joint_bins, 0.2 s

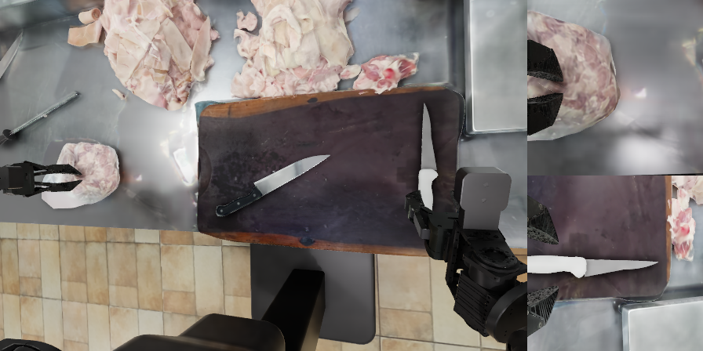R joints -15 -118 57 -148 -113 6 -32, 252 -362 122, 37 -1 -93, -2 -100 0, 51. L joints 64 80 47 -84 7 -16 -70, 295 556 92, 1 -24 -97, -100 -4 0, 15. Camera 300 -219 750, -1 30 -95, -2 -95 -30

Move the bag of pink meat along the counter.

128 128 128 128 128 128 128 141 128 125 131 118 126 138 126 0
